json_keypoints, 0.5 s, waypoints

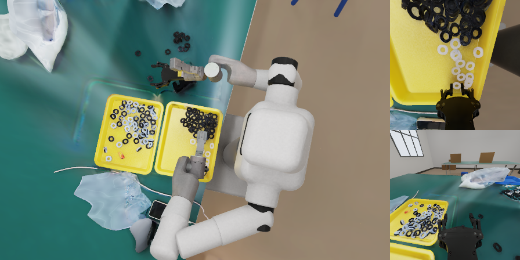R 462 -228 152, 96 14 -25, 15 -99 0, 70. L 216 117 17, -1 0 -100, -100 -5 1, 25. Camera 228 110 1465, 2 -11 -99, -98 -18 0
{"right": {"points": [347.3, -245.5, 182.9, 455.5, -184.0, 152.3, 468.7, -273.0, 152.2]}, "left": {"points": [216.5, 116.3, 137.1, 192.8, 115.7, 17.3, 238.2, 117.9, 16.9]}}

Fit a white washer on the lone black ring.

{"left": {"points": [226.1, 71.6, 188.9, 215.8, 69.9, 69.0, 235.6, 72.6, 68.9]}}
